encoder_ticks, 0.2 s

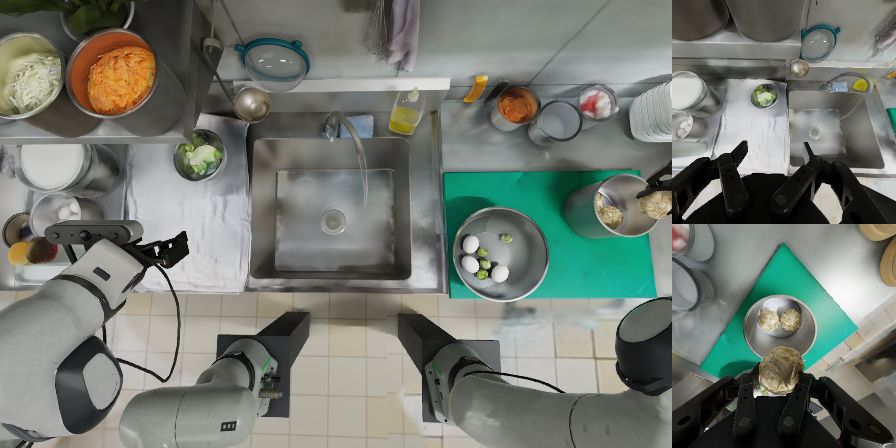R joints -25 24 -19 -91 6 96 2, 444 -697 254, -22 18 -96, -73 -68 4, 56. L joints 4 -65 7 -162 2 126 7, 350 367 410, 50 -1 -87, 0 -100 1, 88. Camera 299 0 1018, 12 5 -99, 1 -100 -5
1759,2318,1835,1012,2117,3141,2070,56,2090,1308,2127,205,2073,3478,2130,88

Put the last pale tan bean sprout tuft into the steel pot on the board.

1724,2402,1845,1088,2155,3129,2018,55,2090,1308,2127,205,2073,3478,2130,88
